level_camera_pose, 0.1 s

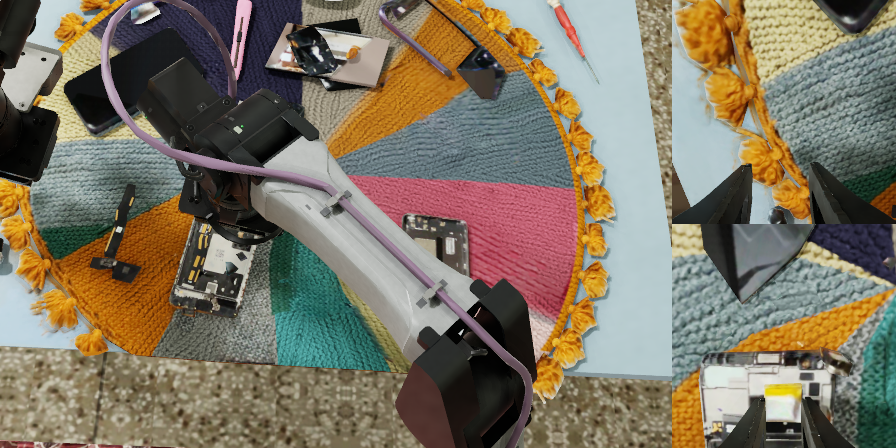R 14 838 383, 4 96 26, 98 1 -20, 17. L -206 798 400, 3 98 18, 97 1 -22, 29. Camera 861, 13 91 40, 99 -14 0
R504709346504596526598501480017 L449699350503598518597501478029

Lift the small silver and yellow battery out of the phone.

R504703345503597526598502480014 L449699350503598518597501478028
